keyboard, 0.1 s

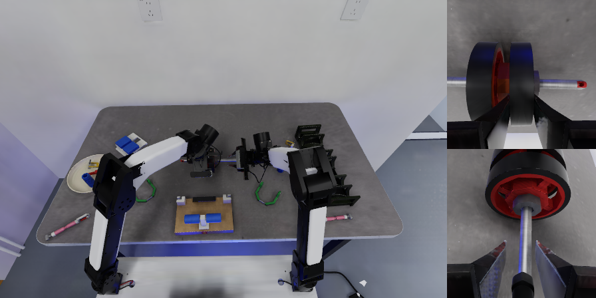R 30 753 568, -74 60 31, -4 -50 87, 29. L -91 715 555, -2 88 47, -100 0 -5, 24. Camera 815, 0 76 64, 100 0 0

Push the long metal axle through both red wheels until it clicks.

L> x24
